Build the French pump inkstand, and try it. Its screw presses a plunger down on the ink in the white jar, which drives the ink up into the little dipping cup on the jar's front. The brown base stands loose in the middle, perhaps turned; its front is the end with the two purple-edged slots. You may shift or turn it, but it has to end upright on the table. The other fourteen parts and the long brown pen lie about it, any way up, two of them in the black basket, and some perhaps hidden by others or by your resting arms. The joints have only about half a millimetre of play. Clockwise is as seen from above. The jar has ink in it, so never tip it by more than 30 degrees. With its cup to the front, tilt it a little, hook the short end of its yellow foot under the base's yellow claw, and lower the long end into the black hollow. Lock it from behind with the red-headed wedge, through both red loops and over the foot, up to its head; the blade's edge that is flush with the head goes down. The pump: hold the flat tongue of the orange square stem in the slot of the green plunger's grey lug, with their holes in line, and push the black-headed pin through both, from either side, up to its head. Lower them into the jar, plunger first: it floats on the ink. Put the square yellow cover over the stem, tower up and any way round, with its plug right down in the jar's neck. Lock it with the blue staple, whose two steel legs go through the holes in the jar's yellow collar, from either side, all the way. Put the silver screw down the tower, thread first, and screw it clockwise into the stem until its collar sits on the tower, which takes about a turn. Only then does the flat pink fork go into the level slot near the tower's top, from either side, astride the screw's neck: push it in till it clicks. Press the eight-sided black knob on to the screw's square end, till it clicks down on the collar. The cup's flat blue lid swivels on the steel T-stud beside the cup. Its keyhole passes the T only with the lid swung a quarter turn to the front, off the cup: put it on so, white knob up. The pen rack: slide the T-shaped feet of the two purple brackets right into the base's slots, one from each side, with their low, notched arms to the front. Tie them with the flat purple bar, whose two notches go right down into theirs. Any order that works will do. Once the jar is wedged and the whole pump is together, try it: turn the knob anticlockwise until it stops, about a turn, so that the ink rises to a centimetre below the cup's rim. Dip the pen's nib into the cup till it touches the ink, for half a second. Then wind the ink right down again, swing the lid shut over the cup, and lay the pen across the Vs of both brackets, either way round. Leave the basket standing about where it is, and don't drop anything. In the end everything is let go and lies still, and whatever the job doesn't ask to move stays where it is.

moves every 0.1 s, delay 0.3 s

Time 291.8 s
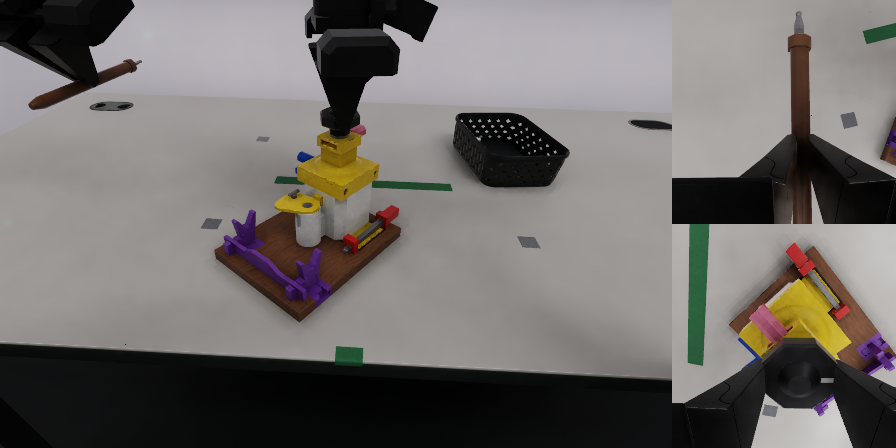C536 R500536347501600501515501401042 L435529350515591540595497470011

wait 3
R500500500500488500490
R500500500501475500490
R500500500501459499490
R501500500501450498490
R500500500501447499490
R500500500501447499490
R500501500501447499490
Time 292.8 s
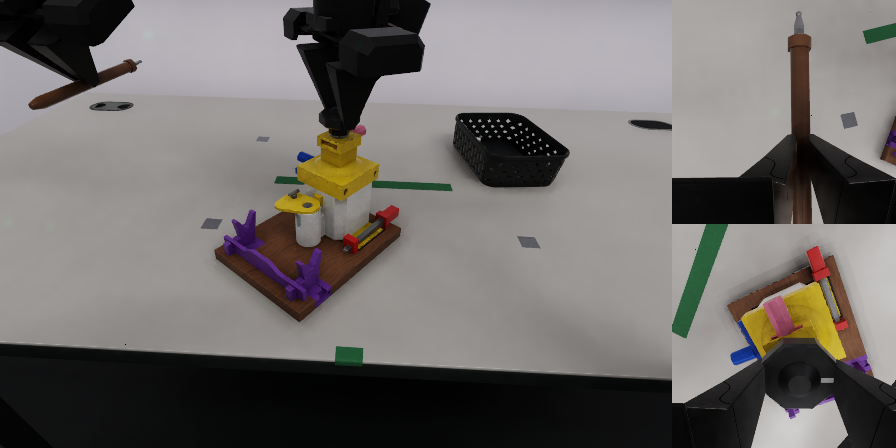C536 R500536347501600501543501410042 L435529350515591540595497470011

R500500500502446499490
R500500500502446499490
R501501500501447498490
R501501500501447498490
R500500501501447499490
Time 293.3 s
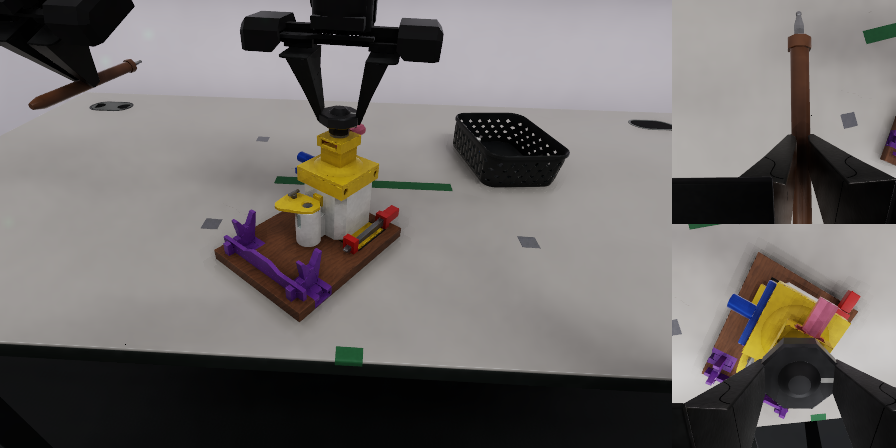C536 R501536347500600502600500491042 L435529350515591540595497470011

R500501500501446499490
R500500500501446499490
R501501500502447498490
R500500500502447499490
R501501500501446498490
